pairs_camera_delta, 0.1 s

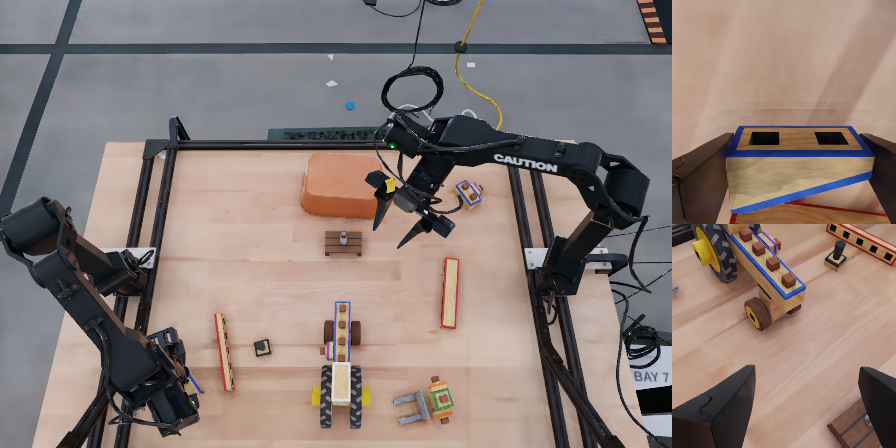R 101 18 890, -49 78 38, -78 -59 21, 53. L -300 314 928, 1 42 91, -38 -84 40, 63. Camera 1021, -1 -41 -91

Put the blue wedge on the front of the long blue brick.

R: position x=-56 y=-13 z=+8 rotation rx=-1.9 ry=-19.0 rz=-3.8 grip=-1 | L: position x=+34 y=-40 z=-18 rotation rx=-8.2 ry=+2.3 rz=-1.3 grip=-41
